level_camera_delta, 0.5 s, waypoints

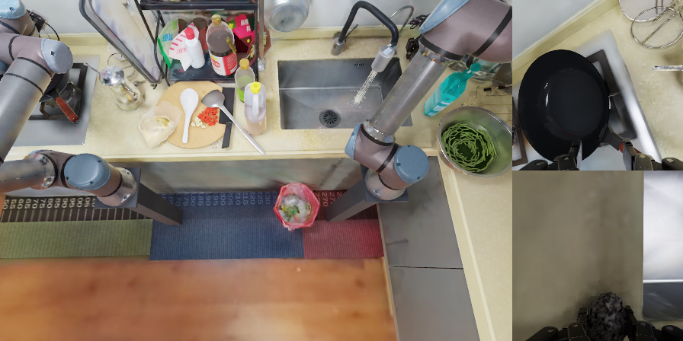R 694 1071 886, -7 100 0, -100 -7 -2, 42. L -735 805 642, -40 91 14, 85 42 -30, 46. Camera 1095, -1 95 31, 100 1 0

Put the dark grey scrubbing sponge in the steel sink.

R491430445501509509460 L500500500500500500499
